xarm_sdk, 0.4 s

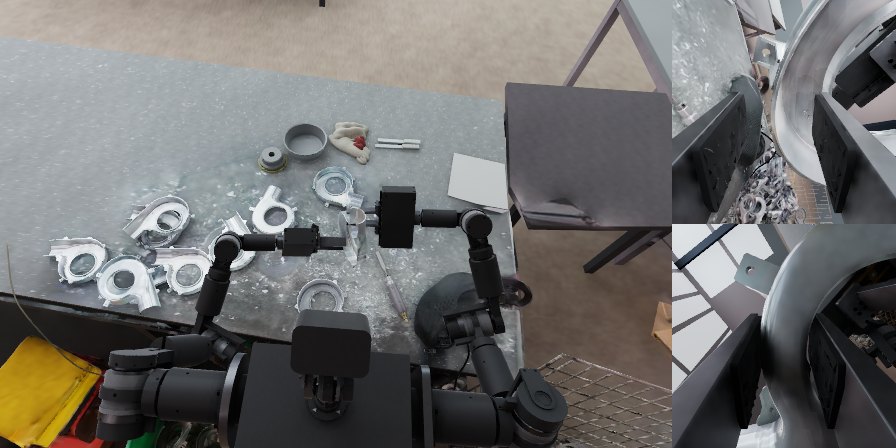R 461 -25 334, -1 100 -9, -54 -8 -84, 23. L 437 0 227, 14 -98 -13, -24 -16 96, 33. Camera -99 -6 1216, 52 2 -86, 7 -100 2
right.set_servo_cartesian([460.5, -25.2, 334.4, -96.2, 32.3, -2.9])
right.set_gripper_position(222)
left.set_servo_cartesian([436.8, -0.4, 226.8, 97.6, -15.2, 6.0])
left.set_gripper_position(327)

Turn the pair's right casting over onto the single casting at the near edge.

right.set_servo_cartesian([467.2, -45.3, 350.9, -96.2, 32.4, -2.8])
right.set_gripper_position(0)
left.set_servo_cartesian([428.8, 19.2, 248.5, 97.6, -15.2, 6.0])
left.set_gripper_position(329)
